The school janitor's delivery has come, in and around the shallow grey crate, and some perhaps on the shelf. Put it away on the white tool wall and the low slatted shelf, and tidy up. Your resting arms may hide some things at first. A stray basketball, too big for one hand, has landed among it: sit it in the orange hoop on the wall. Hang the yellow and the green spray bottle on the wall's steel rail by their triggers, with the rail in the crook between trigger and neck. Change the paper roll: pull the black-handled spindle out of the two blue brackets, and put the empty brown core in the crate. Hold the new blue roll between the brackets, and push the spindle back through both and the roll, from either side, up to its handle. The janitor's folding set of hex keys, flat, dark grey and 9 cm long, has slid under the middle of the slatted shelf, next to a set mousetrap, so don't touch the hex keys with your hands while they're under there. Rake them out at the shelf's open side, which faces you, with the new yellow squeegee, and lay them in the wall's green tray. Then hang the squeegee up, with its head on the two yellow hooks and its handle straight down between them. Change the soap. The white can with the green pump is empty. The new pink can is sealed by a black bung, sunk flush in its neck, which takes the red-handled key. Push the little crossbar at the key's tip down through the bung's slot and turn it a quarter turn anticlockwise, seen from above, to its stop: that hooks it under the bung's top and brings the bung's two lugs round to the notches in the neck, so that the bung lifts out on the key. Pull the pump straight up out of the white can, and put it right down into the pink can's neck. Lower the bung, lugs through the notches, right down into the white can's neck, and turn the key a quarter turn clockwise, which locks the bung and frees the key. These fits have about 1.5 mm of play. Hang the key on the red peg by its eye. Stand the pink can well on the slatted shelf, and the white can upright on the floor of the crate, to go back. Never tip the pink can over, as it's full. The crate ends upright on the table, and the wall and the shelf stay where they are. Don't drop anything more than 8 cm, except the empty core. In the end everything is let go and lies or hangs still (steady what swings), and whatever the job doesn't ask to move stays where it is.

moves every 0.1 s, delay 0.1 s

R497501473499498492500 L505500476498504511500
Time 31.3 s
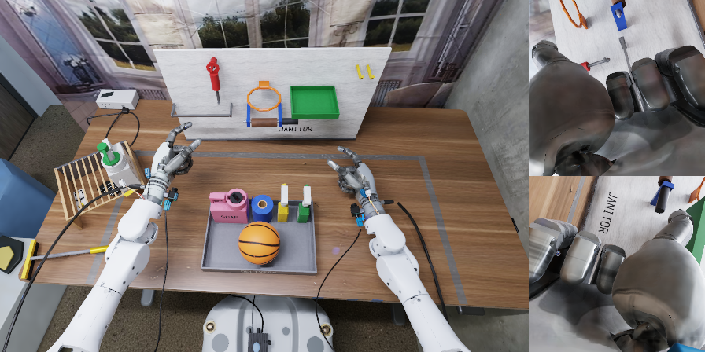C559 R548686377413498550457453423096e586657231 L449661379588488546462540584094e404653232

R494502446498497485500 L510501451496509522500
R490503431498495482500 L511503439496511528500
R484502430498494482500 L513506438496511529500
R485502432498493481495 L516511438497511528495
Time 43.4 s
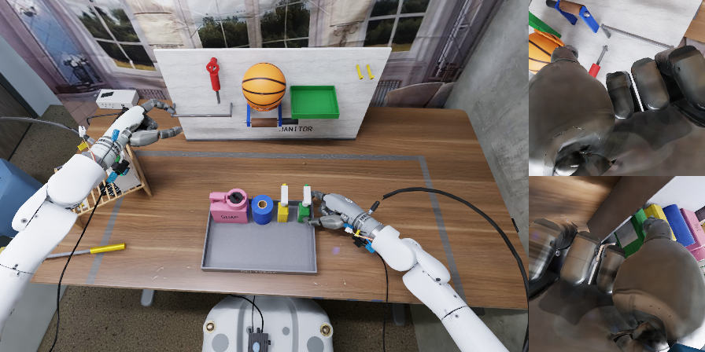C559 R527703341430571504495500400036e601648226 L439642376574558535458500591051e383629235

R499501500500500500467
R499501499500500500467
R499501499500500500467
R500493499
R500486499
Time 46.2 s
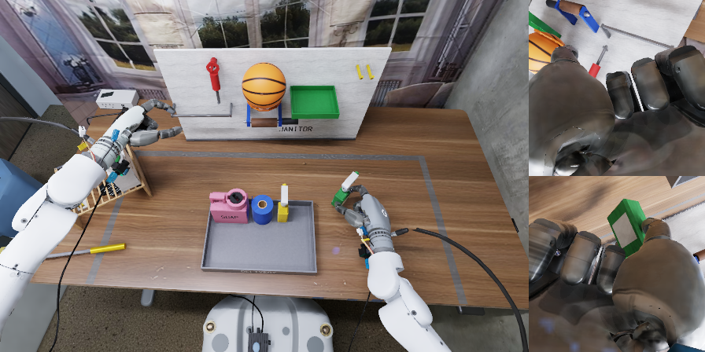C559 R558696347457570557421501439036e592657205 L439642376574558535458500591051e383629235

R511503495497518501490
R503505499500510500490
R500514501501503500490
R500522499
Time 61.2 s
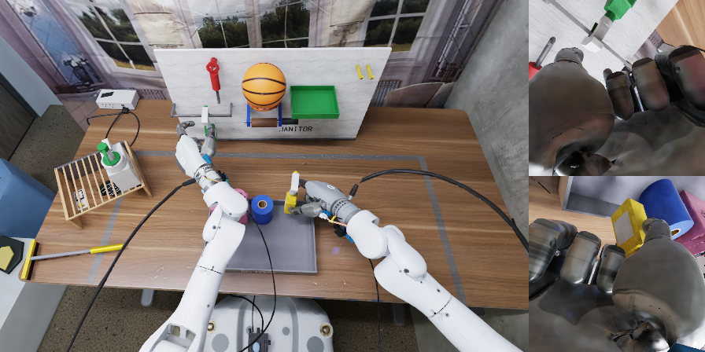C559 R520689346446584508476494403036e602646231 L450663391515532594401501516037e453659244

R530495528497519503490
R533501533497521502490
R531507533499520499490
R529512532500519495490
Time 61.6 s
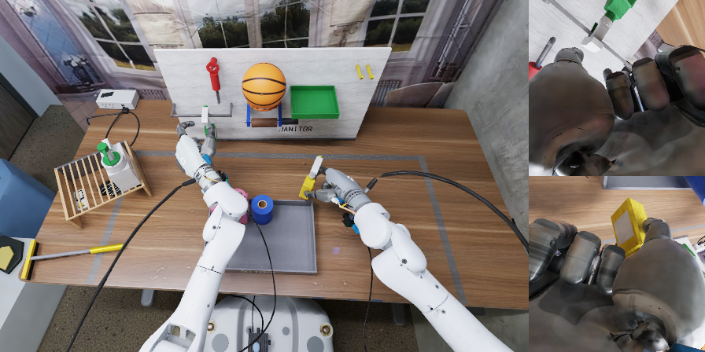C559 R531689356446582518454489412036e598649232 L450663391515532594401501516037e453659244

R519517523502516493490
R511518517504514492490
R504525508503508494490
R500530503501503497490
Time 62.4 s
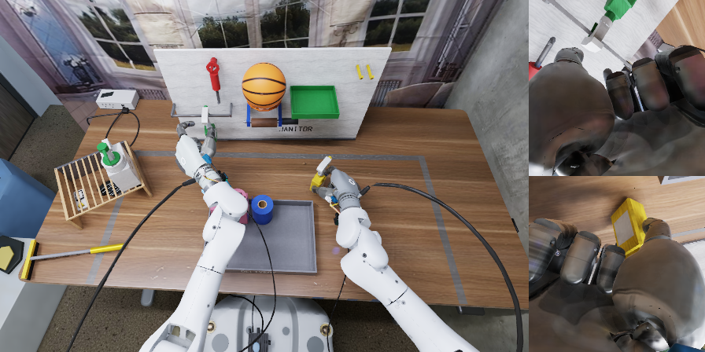C559 R539703366462586534433500425036e587655235 L450663391515532594401501516037e453659244

hold
hold
R500501500500500500529 L516497483496510504500
R500501500500500500529 L533493466493519509500
R505488495500500500523 L543492455492524511500
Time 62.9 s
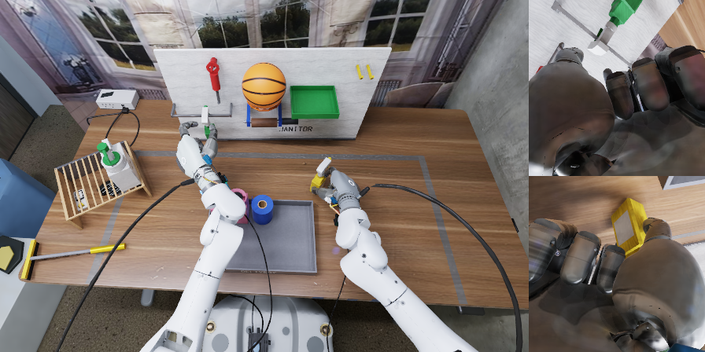C559 R539704366462586534433500425056e588655234 L456662386525538589404497528037e448661238

R512475490500500500505 L549494455491526510500
R519465486504498503500 L555495460492525509500
R522463484508496506500 L558495465492524508500
R523461484510495508494 L563500473493522506500
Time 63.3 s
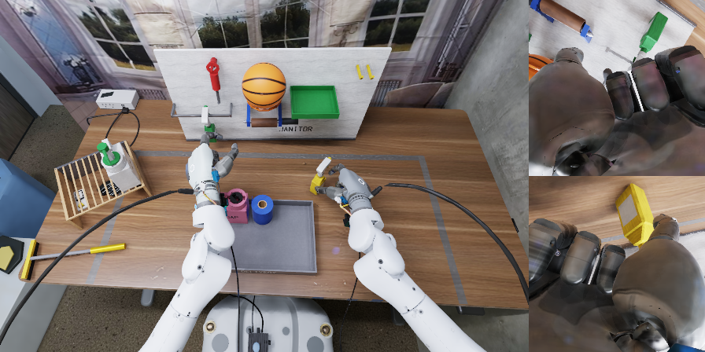C559 R544694361459584536435500424060e594653230 L474661372546551573418492557037e435665228

R520457487512494510494 L564501479494520504500
R517446491512492512493 L567506487496516501500
R516440493511490512500 L567508492497513499500
R515438498508487513500 L569517496498510496500
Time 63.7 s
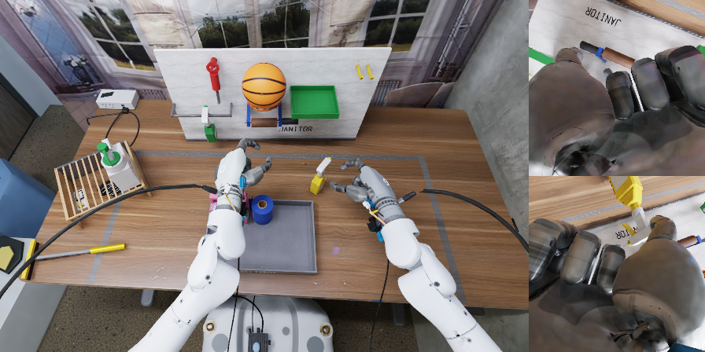C559 R550672356439567542446503416052e604647216 L502663364561559554437495577037e434664231

R515442501503484514500 L568520498500508495500
R514467504501491508500 L565529494501505493500
R511487505 L562534489502502491500
L538526490500501494500
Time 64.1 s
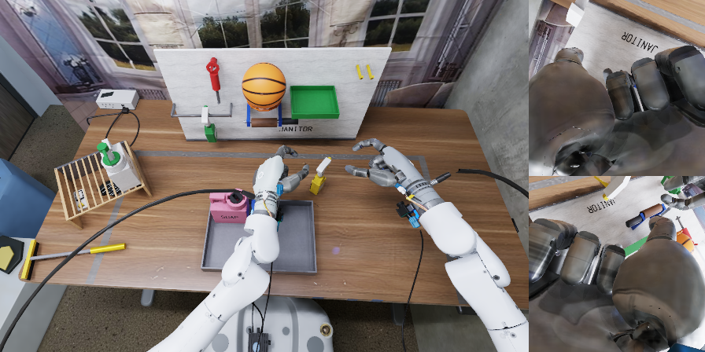C559 R554657356426557535458500409052e608643215 L527671362570550552441498581037e443664233

L515514493e505500500
hold
hold
hold
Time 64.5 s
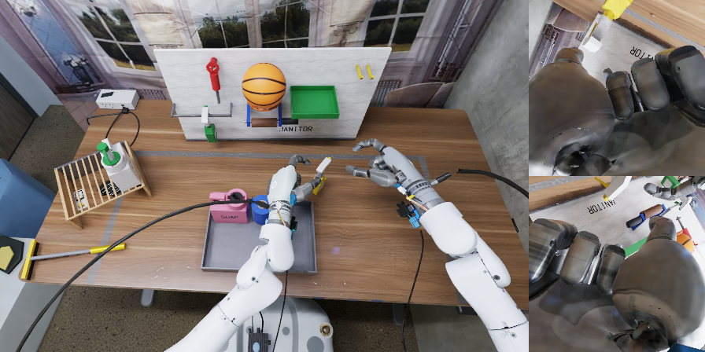C559 R554657356426557534458500409052e608643215 L530675360571550550442501582037e448664233

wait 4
L509506508500502500500
L518512515500503501500
L521514517
L522512514
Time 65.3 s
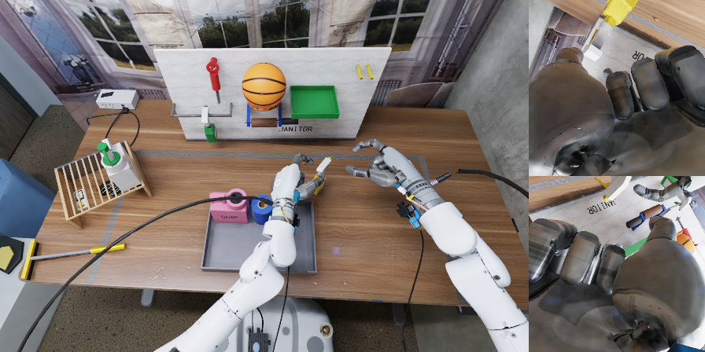C559 R554657356426557534458500409052e608643215 L534678364572550548444500583037e449663236

L514507508
L506502502
L501499501500501499461
L501499500500501499461
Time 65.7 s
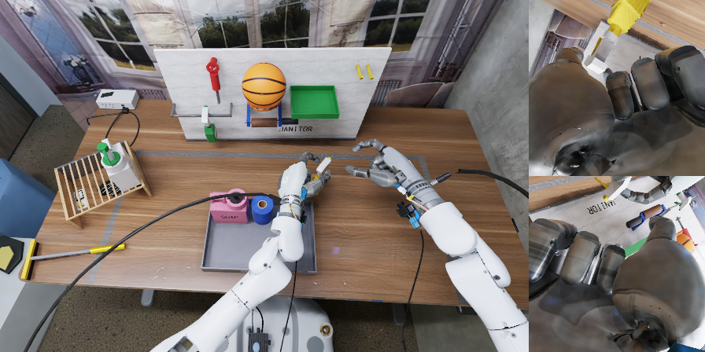C559 R554657356426557534458500409052e608643215 L539681366572550548445500583026e453661240

L500500500500500500487
L499501501500500500487
L499501501500500500487
L499493501
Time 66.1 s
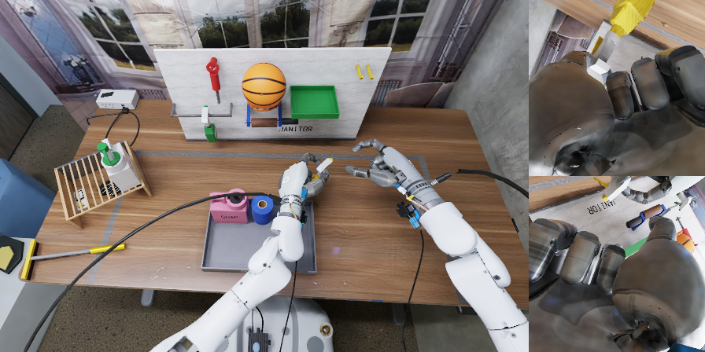C559 R554657356426557534458500409052e608643215 L539681366572550548445500584015e453661240

L500485500
L500479500
L501478500
L500487500
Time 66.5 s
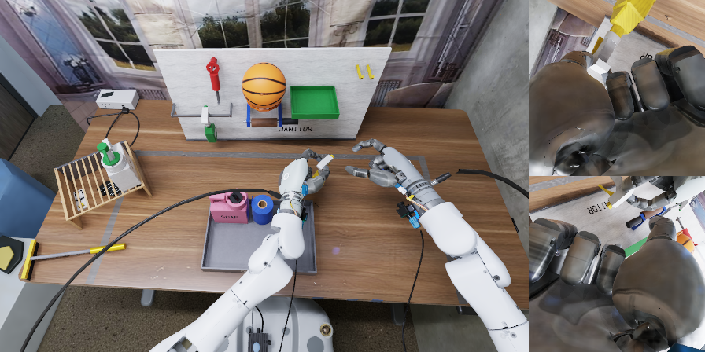C559 R554657356426557534458500409052e608643215 L539676366572550547445500584015e453661240

L501493500
hold
hold
hold
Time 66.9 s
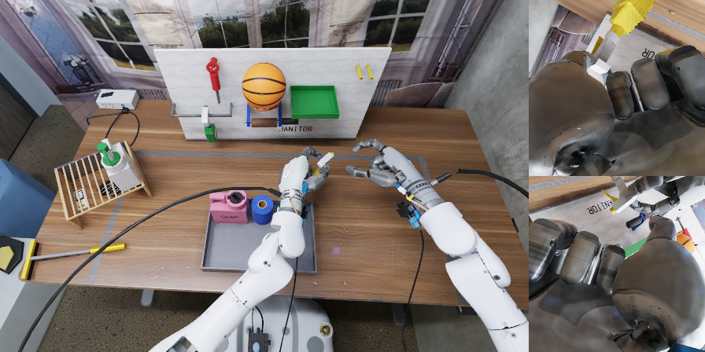C559 R554657356426557534458500409052e608643215 L539673367572550548445500584015e452661240

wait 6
L473496503500493500490
L446492507500487500490
L430492509499484499490
L430493508499483499490
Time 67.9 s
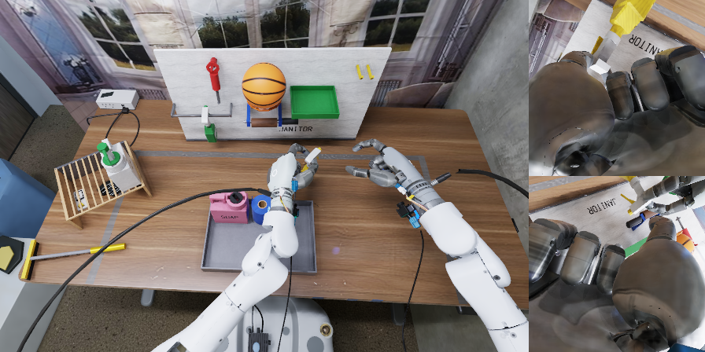C559 R554657356426557534458500409052e608643215 L523670369565550557434500575015e450662237

L431491507499483499490
L432491507499484499490
L430491508499484499490
L430492508499483500490
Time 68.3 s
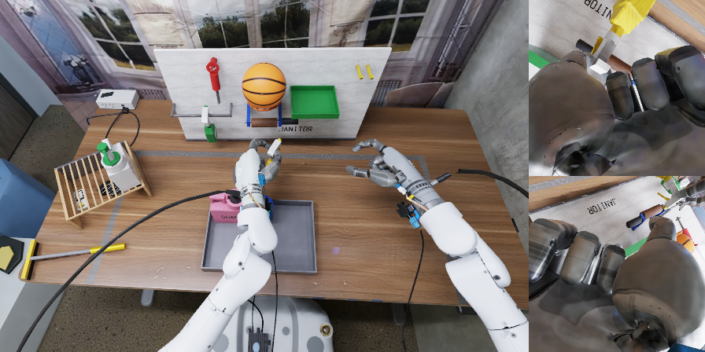C559 R554657356426557534458500409052e608643215 L499666372553550568421501561015e448664233

L430491507499483500490
L432491507499484499490
L432490508500484498490
L431490508500483499490
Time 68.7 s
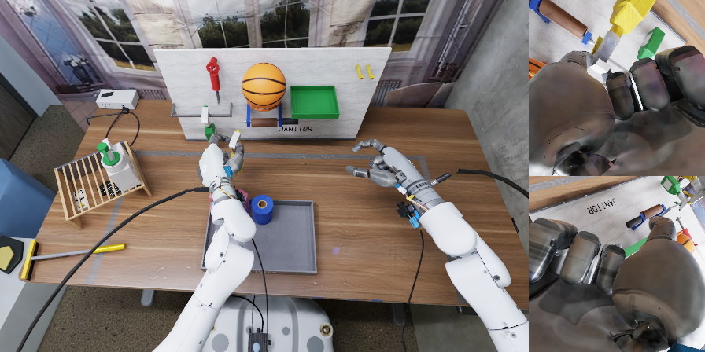C559 R554657356426557534458500409052e608643215 L468662376535550579408502539015e447664234

L432490508499484499490
L435488508500484499490e496496516
L447490507500487499490
L460493506500491500490
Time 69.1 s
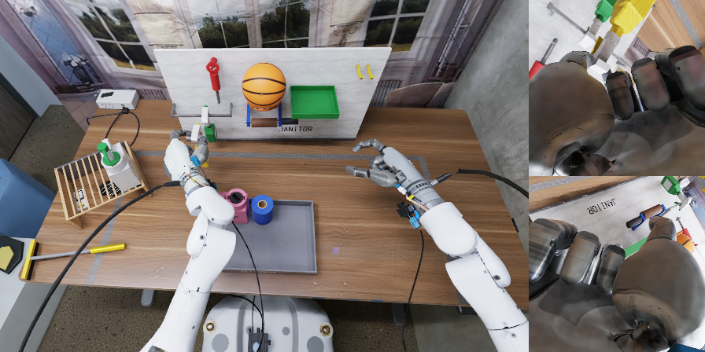C559 R554657356426557534458500409052e608643215 L446658379519550584402503521015e446662237

L474497511500494500490
L483499516499496500490
L492499527
L496499536
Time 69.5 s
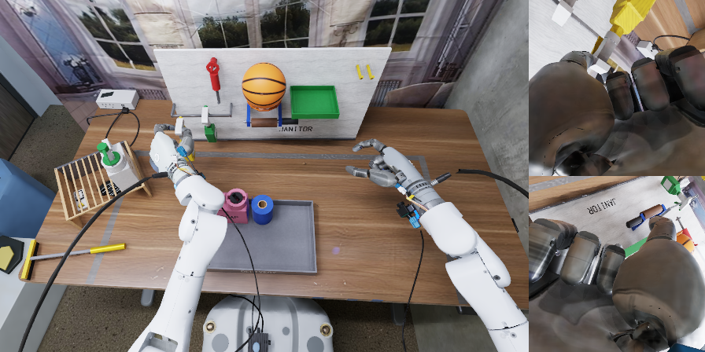C559 R554657356426557534458500409052e608643215 L437657385513551585401503513015e446660243

L498499524
L499499509
hold
hold
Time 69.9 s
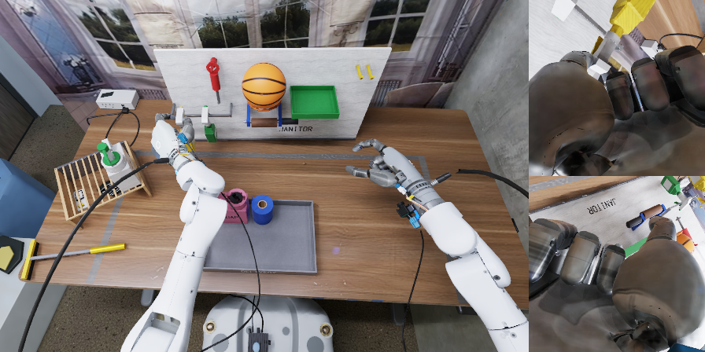C559 R554657356426557534458500409052e608643215 L436657392513551585401503513015e447657250

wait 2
L499501508
L500500517
L500499521
L500498522500499499490
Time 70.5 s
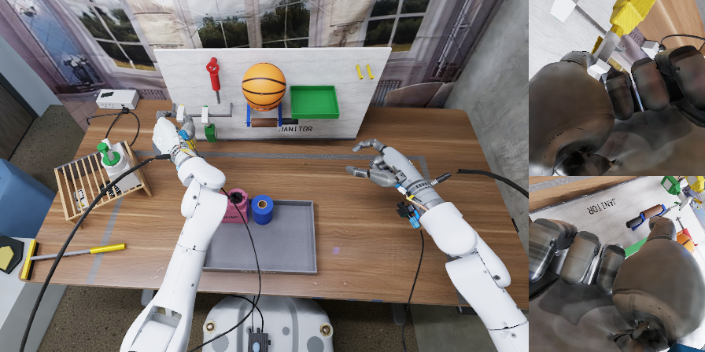C559 R554657356426557534458500409052e608643215 L436657397513551585401503513015e447655253

L499499513
L500499505
L500509501501500500490
L500517501502500500490
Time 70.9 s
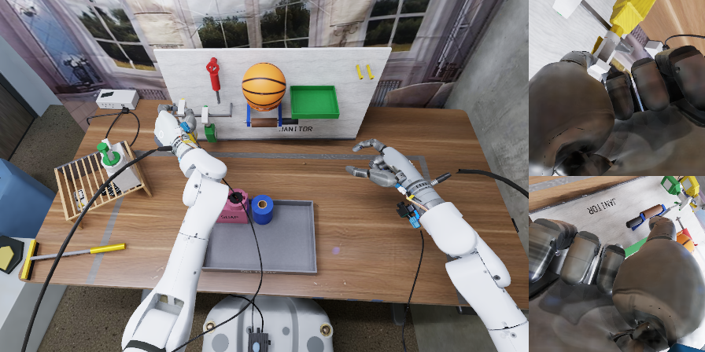C559 R554657356426557534458500409052e608643215 L436656401512550586401503512015e448653257

L500524500506500500490
L500525500510500500490
L499526499511500500490
L499525499511500501490
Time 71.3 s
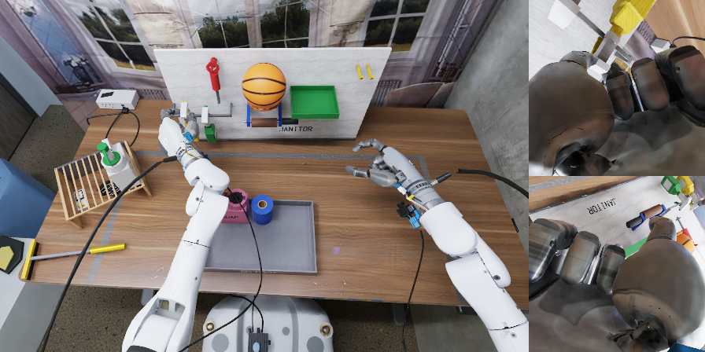C559 R554657356426557534458500409052e608643215 L437663402513537592401502513015e448654255

L499517499506500501490
L498510500
L498502500
L498502500
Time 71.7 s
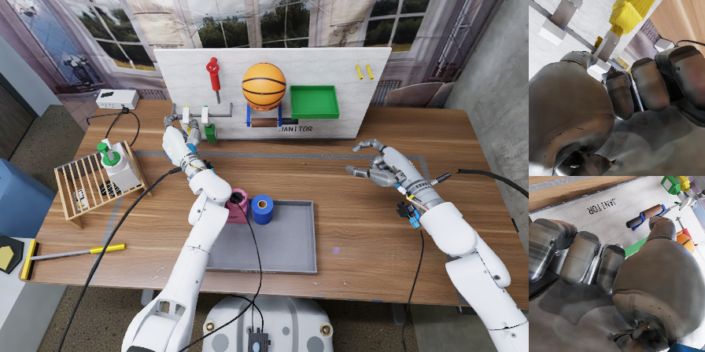C559 R554657356426557534458500409052e608643215 L437667402513532594401501513015e448654255

L498501500
L498501500
L498501500
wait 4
R476508494499500497506 L500501500500500500527
R453515488498501495506 L500501500500500500527
R435516482497499495510 L499496485500500500519
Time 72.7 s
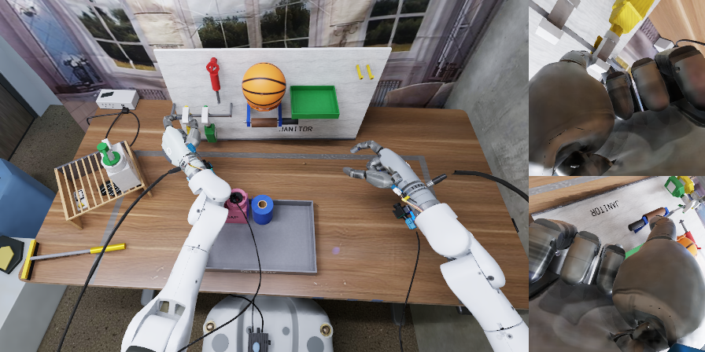C559 R547661355429561535456500410054e607644216 L436667402512532594401501513035e448655252

R435515481497499495508 L498489470
R436514482498499494511 L500490464498505500500
R436515482497499495509 L503492465496509501500
R436515482497499495512 L504490466493514503510e474516456
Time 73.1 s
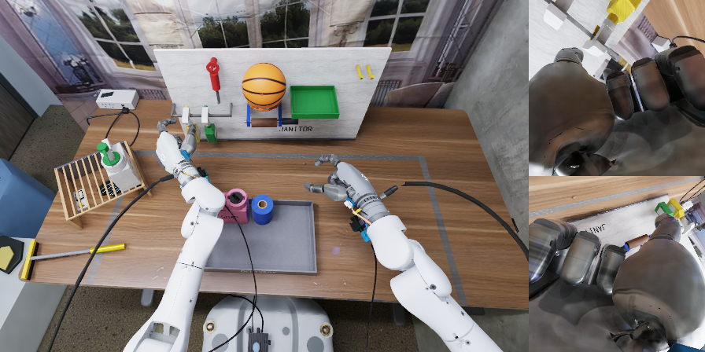C559 R526667349434568533455500411067e602649220 L435663392516534593401501517037e444660243

R436514482497499495509 L508490467491519504510
R435515482497499495508 L506487465491521504506
R436515482498499494505 L504485464490522505500
R437517481497500494500 L501490477495513504500
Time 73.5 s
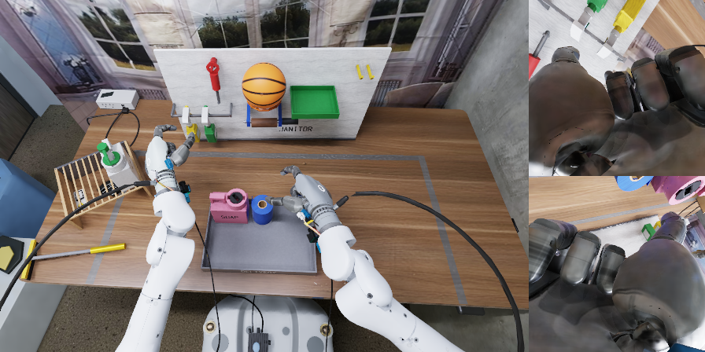C559 R499674343441575531454500411080e587656231 L440659378542549576412502547046e430664229

R437519481497500494500 L497494492500503502500
R461512488498499496500 L501502498
R487505495 L502502499
R503500503 L502502499
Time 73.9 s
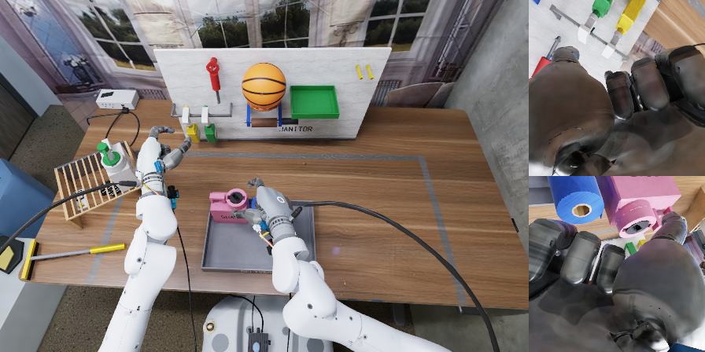C559 R483679338445579528454499411080e575659239 L438657376543550575413500550046e423663226

L502501499
hold
hold
hold
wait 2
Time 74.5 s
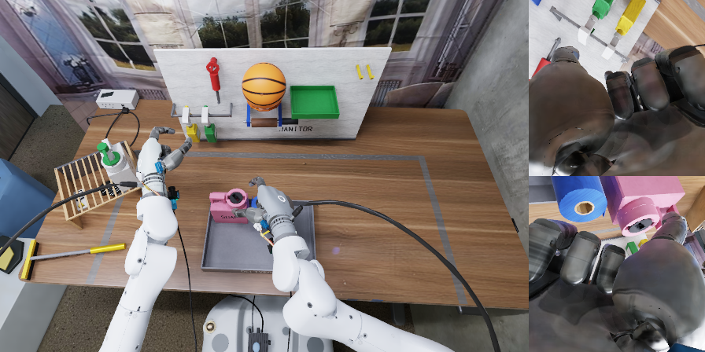C559 R483679339445579528454500411080e575659239 L439658376543550575413500550046e423663226

hold
R494510503
R487520507500499500500
R484525507
R486524506
R492514503
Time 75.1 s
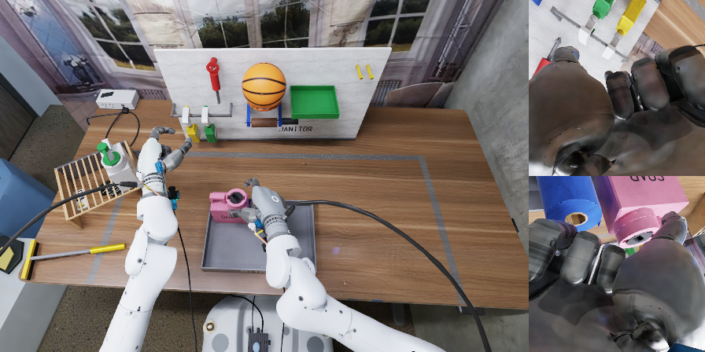C559 R478687342445579528455500411080e572660239 L439658376543550575413500550046e423663226

R497506500
R499501500500500500460
R499500499500500501460
R499499499500500501460
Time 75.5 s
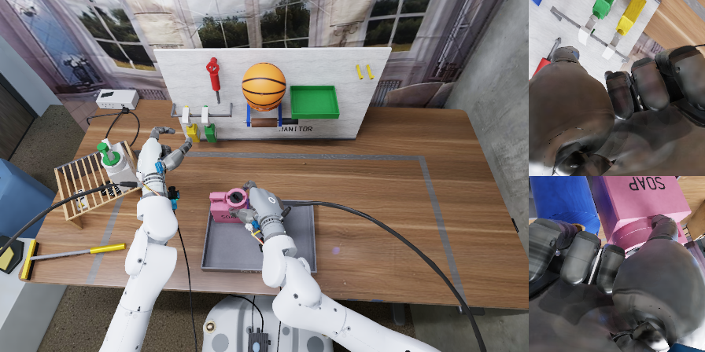C559 R478688342446579528455500411056e570661239 L439658376543550575413500550046e423663226

R499499500500500500460
R499500500500500500460
R499500500500500500460
R499488500
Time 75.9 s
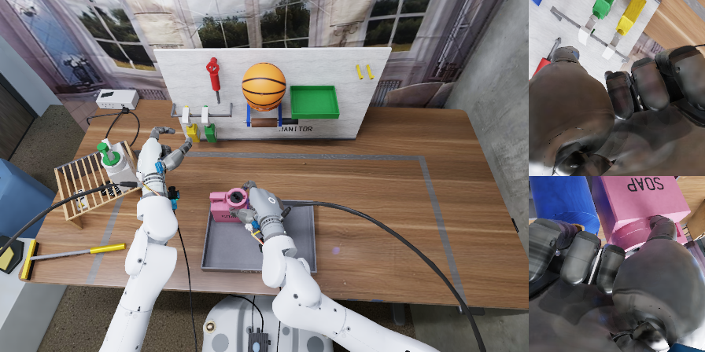C559 R478688342445579528455500411054e570661239 L439658376543550575413500550046e423663226

R500477500
R499468501
R499466503e497497509
R499478502e497499504
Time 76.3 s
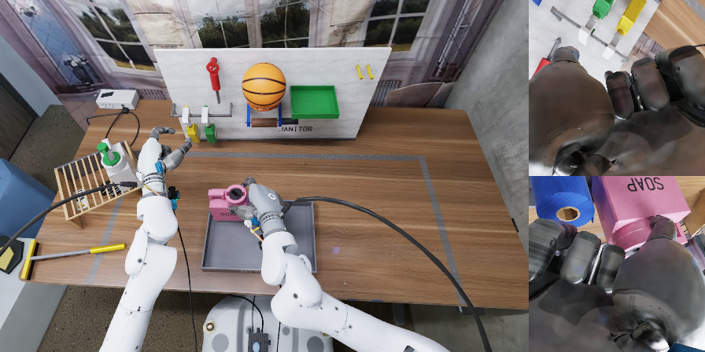C559 R478680342446580527454500411054e570659242 L439658376543550575413500550046e423663226

R498490501
R501497501
R501497501
R501497501
R501498501
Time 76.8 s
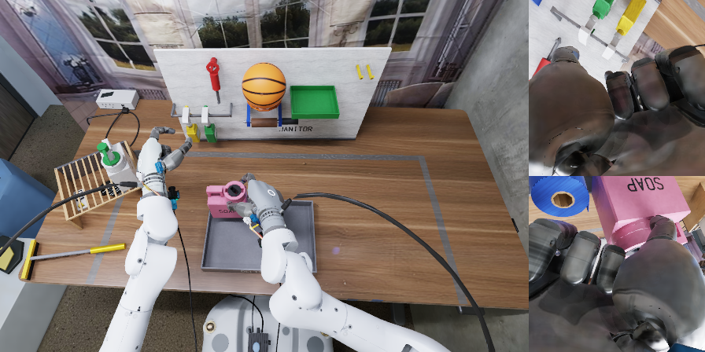C559 R477678341445579527455499411054e569659243 L439658376543550575413500550046e423663226

R501498502
R501498501
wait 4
R495488504500491500490
R491476507500483500490
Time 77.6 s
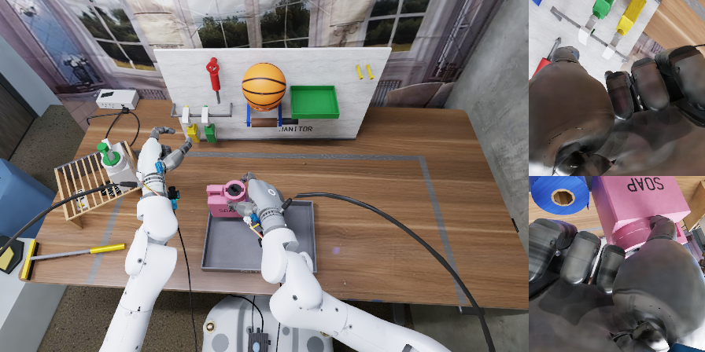C559 R477677341445579525457499410054e571658244 L439658376543550575413500550046e423663226

R499467508502482501490
R504468502502482501490
R513473494501482500490
R519472492501482500490
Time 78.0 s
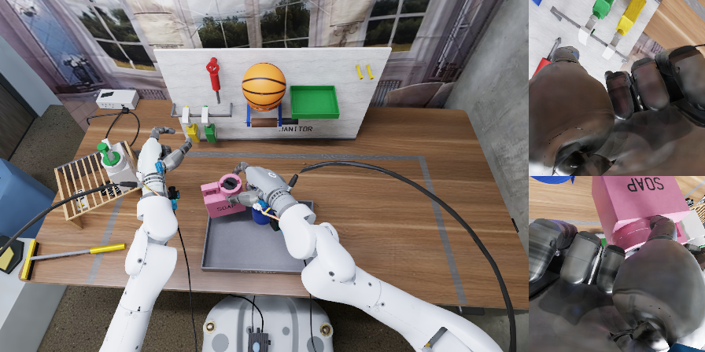C559 R477667341439579510483499402054e585650249 L439658376543550575413500550046e423663226

R528473489501482501490
R533475487502481501490
R540483487501482500490
R544490488500483500490
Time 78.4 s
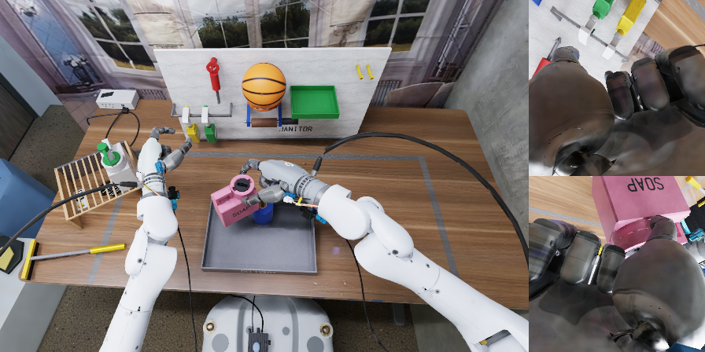C559 R487657335438578493511500401054e601639246 L439658376543550575413500550046e423663226

R543499493500485500490
R541505497500486500490
R538515500500488500490
R537520503500489500490
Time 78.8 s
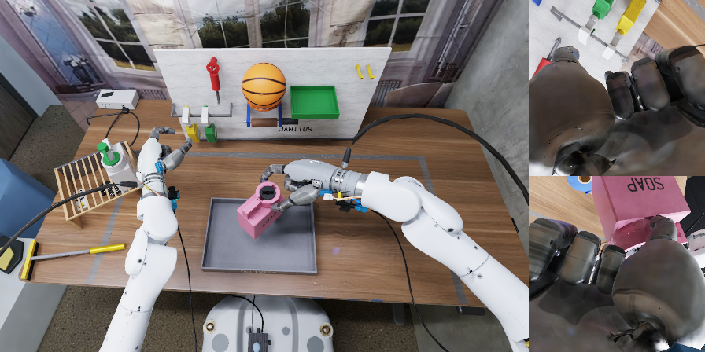C559 R502657330442579479535501406054e609631243 L439658376543550575413500550046e423663226

R535530506499489500490
R534537510499489500490
R529544513498491500490
R525547515498493500490
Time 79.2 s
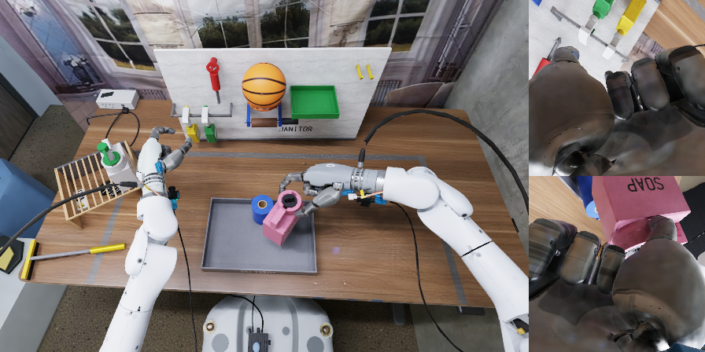C559 R517671332447579469553501415054e604633250 L439658376543550575413500550046e423663226

R516545510499497500490
R510542507
R504530503
R501521501
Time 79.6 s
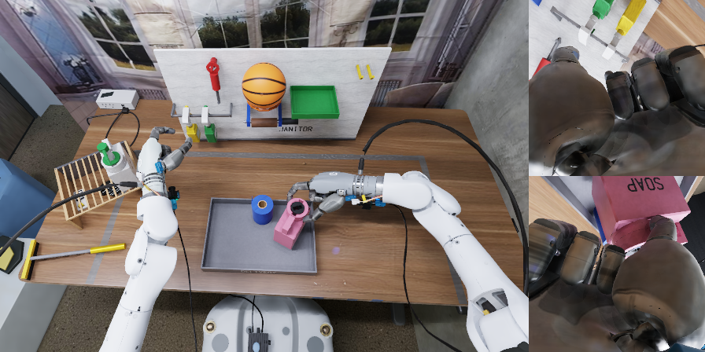C559 R520685334448579467555501417054e596636257 L439658376543550575413500550046e423663226

R501509501
R500503501
R500503500
R500503499
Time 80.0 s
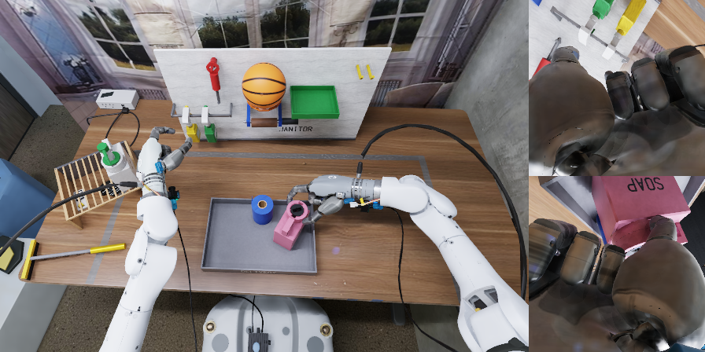C559 R520688335448579467555501417054e594637258 L439658376543550575413500550046e423663226

R500502499
R500502499
R500502499
R500502499
R500502499
R500502499
R500502499
R500502499499499500531 L516512507495505490500
R500502499499499500531 L531523514490509480500
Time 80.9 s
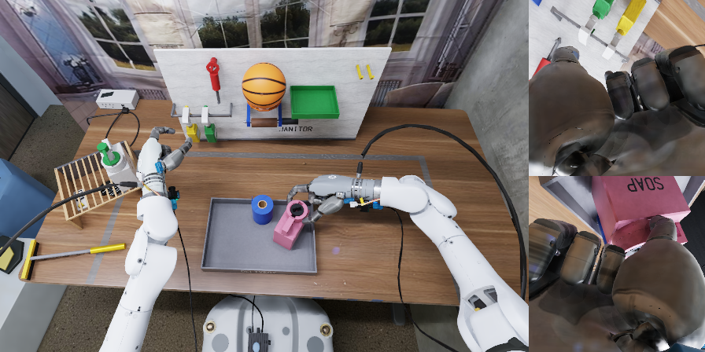C559 R520688335447578467555501416055e594637258 L440659376546550574414503551047e424663226

R509490504500500499524 L533523516490509477500
R516474512 L528517515493507477500
R516472514499502502500 L527517513495507476500
R511478512497504504500 L527517512496507475500
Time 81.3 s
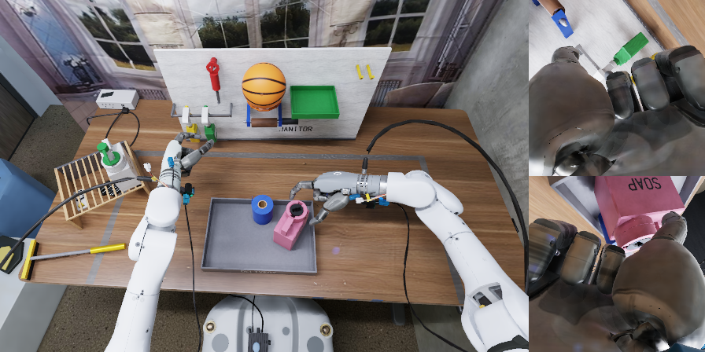C559 R524682337447577466554500416080e596635258 L456669381572537559431540560047e431663232

R507490507489511508494 L528518512497507474500
R502494506483517513494 L530517513497508473500
R499500504480518514492 L531517514497507472500
R498499506479518514495 L531515516498506472500
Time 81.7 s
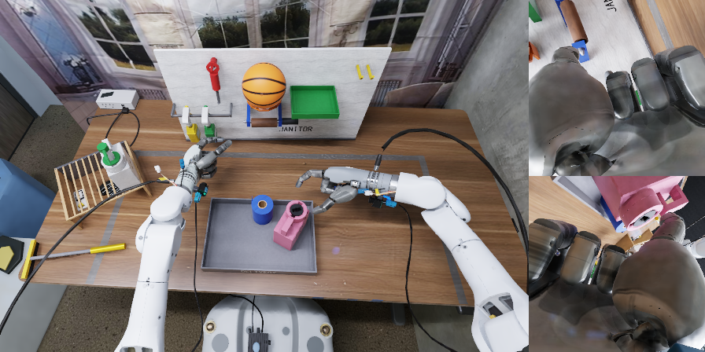C559 R526680340428560464536488408072e599637253 L470675385587508548459564564047e438662238

R498496512480518514493 L532510519499506474500
R497496514480518514495 L530507521499505476500
R496496518480518515493 L526499528498505477500
R497496521480518515495 L525493533498505478500
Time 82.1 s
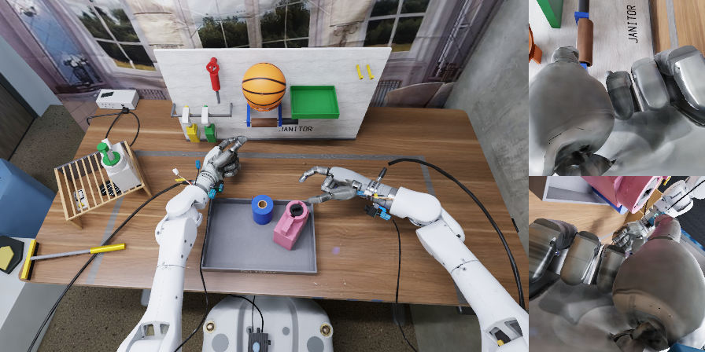C559 R526679347409533473515465407061e601640245 L483679392589477540490576565047e445657249

R497495526480518514494 L513491524500502487500
R496494528480518514495 L504495511500500496500
R496492533480518515493 L498499502
R496492536480518515495 L498500501
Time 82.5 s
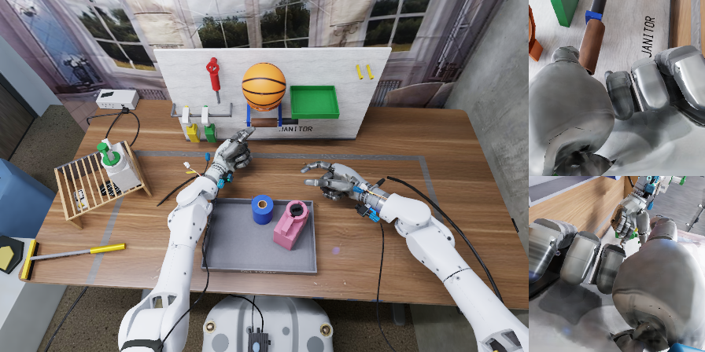C559 R525678359400507494501440420050e599643242 L487677398586468539500576564047e447652258

R497491541480518514495 L498499501
R498490545480518514500
R499488552480518514500 Le494500500
R500488556480519514500 Le494500500
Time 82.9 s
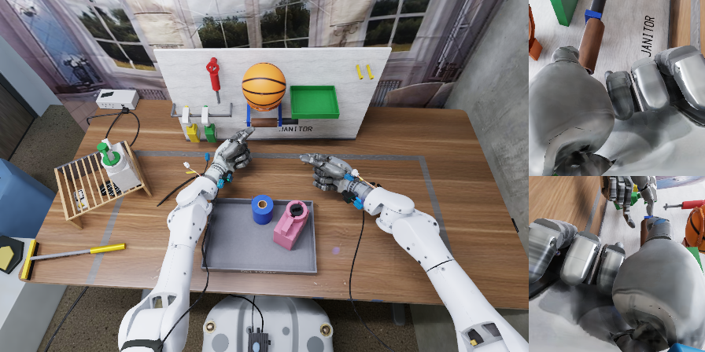C559 R524677373402491517496420440045e593646246 L487677398586467539500577564047e447652258

R502488562480519513500
R502488565480519513500
R504489542489511508500
R504492516498504503500
